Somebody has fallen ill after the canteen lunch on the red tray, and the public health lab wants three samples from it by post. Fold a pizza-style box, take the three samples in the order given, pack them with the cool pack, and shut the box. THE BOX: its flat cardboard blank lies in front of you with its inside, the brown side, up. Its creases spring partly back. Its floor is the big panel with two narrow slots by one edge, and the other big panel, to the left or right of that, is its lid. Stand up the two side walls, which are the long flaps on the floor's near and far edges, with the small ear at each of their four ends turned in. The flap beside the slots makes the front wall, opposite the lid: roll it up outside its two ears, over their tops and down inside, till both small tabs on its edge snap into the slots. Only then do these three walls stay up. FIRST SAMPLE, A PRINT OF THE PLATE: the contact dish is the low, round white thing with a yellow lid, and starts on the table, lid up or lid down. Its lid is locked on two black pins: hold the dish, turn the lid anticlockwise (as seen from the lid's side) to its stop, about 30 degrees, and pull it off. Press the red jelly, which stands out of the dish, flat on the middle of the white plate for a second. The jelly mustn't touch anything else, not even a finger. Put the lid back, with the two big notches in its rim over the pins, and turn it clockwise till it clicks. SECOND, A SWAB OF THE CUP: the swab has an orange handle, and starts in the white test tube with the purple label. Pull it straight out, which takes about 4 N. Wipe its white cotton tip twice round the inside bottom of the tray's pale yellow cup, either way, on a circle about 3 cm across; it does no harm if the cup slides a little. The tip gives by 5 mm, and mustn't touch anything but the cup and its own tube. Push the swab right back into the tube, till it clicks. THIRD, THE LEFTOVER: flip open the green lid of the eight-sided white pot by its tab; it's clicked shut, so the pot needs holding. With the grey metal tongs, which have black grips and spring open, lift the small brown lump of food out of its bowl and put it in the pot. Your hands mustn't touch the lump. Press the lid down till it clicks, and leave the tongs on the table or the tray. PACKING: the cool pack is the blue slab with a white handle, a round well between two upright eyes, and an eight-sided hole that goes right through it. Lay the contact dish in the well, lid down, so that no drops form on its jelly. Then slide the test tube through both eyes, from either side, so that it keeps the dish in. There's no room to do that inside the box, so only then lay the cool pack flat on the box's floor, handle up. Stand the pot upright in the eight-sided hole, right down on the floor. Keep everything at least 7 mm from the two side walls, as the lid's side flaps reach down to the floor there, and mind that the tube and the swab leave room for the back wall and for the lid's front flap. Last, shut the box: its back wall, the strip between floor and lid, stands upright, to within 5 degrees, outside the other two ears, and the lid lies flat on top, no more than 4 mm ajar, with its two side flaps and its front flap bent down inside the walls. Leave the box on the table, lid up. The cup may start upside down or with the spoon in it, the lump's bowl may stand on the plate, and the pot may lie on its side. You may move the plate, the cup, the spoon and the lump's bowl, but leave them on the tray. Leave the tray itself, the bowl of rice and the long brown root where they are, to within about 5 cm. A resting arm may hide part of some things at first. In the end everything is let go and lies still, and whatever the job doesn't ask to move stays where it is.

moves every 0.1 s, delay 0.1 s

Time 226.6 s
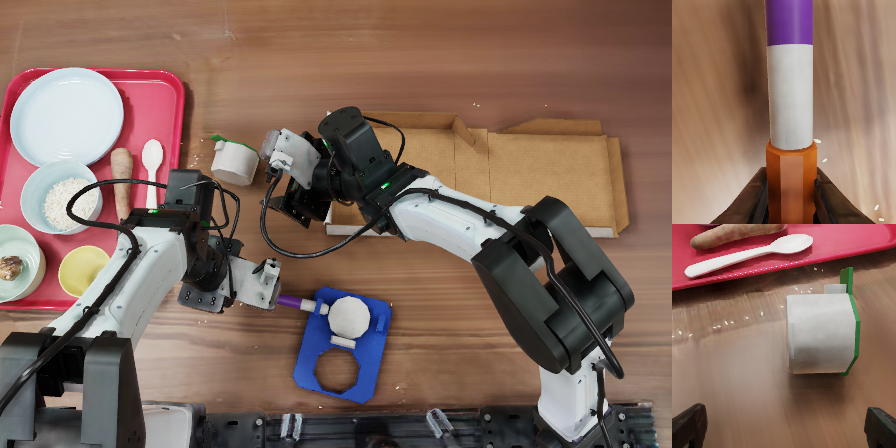C574 R474708331422557524530501596076 L460721293521598494476499403018

R512476492502507503500
R510475494503506503500
R507476495503505504500
R506478494503505504500
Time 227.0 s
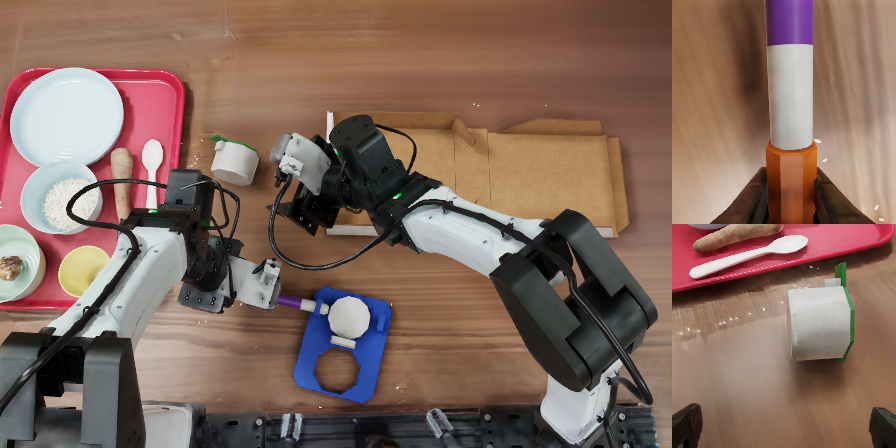C574 R478705328422557527533501594079 L460721293521598494476499403018

R506480493502504503500
R505480493502504503500
R505479494503504503500
R504481496503504503500
